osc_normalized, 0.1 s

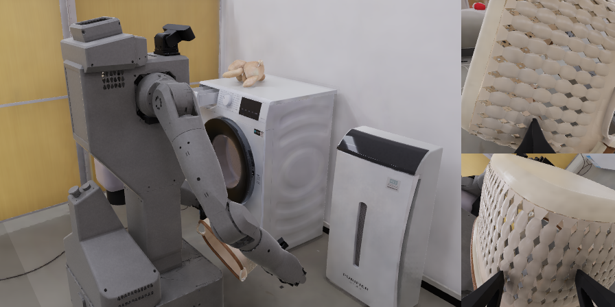R 293 -288 325, -5 100 -7, 62 -2 -78, 64. L 320 10 322, -19 -98 -10, -98 19 -1, 0. Camera -671 -1415 1294, 56 75 -34, 80 -60 0

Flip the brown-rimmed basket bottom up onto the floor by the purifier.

[0.012, -0.058, -0.043, -0.054, -0.090, 0.048, -0.41, 0.026, -0.048, -0.042, 0.050, -0.096, -0.018, 1.00]
